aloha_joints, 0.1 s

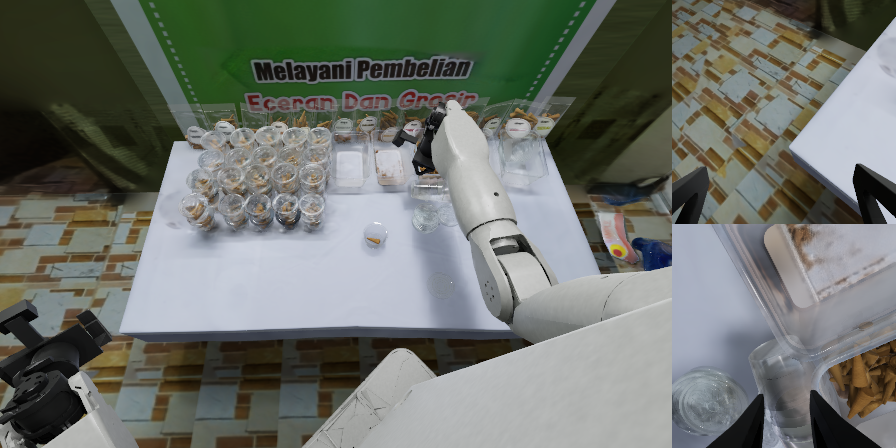R joints -10 -15 -34 71 76 -31 82, 474 -612 124, 11 0 -99, 36 -93 3, 28. L joints -3 11 0 -109 1 54 1, 603 280 308, 79 6 -61, -3 -99 -14, 89. Torso joints -532. Base. Head -43 60. Camera 183 3 912, 36 -33 -87, -68 -73 -1
[-0.051, 0.186, -0.003, -1.904, 0.026, 0.939, 0.018, 0.99, -0.180, -0.267, -0.599, 1.234, 1.321, -0.544, 1.432, 0.31, -0.532, 0.000, 0.000, 0.000, -0.752, 1.052]

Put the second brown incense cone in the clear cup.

[-0.051, 0.186, -0.003, -1.904, 0.026, 0.939, 0.018, 0.99, -0.213, -0.310, -0.599, 1.141, 1.285, -0.522, 1.398, 0.31, -0.532, 0.000, 0.000, 0.001, -0.751, 1.053]
